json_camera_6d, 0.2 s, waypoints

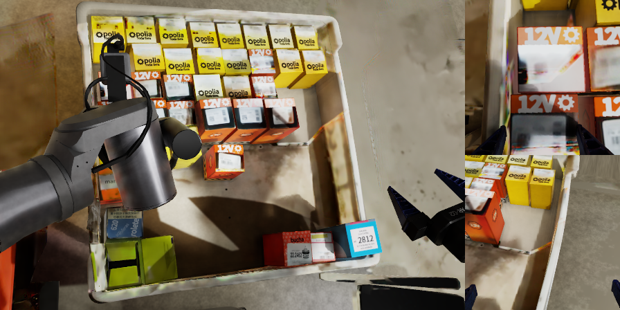R 312 45 750, -43 -63 64, 90 -26 34, 103. L -206 -68 767, -34 -28 90, 94 -8 33, 57. Camera 845, 31 -24 -92
{"right": {"position": [0.312, 0.045, 0.750], "rotation": [0.047, -0.728, -0.683, 0.902, -0.263, 0.343], "gripper": 0.103}, "left": {"position": [-0.206, -0.068, 0.767], "rotation": [0.024, -0.958, -0.284, 0.940, -0.075, 0.331], "gripper": 0.057}}

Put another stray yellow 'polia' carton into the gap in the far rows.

{"right": {"position": [0.312, 0.045, 0.750], "rotation": [0.047, -0.728, -0.683, 0.902, -0.263, 0.343], "gripper": 0.103}, "left": {"position": [-0.190, -0.077, 0.746], "rotation": [0.017, -0.955, -0.296, 0.938, -0.087, 0.334], "gripper": 0.070}}
